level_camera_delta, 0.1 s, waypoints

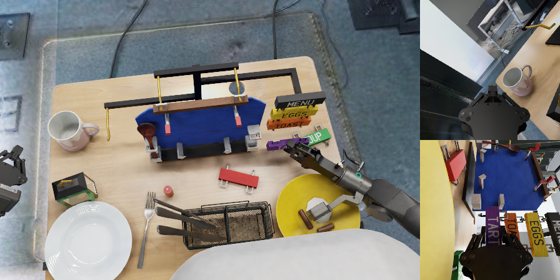R 204 830 302, -84 0 55, -1 -100 -1, 30. L -417 709 253, 21 18 96, 66 70 -27, 0. Camera 912, 0 93 36, 100 0 0

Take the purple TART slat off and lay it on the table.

R501500495501499502471 L501500499500501500500
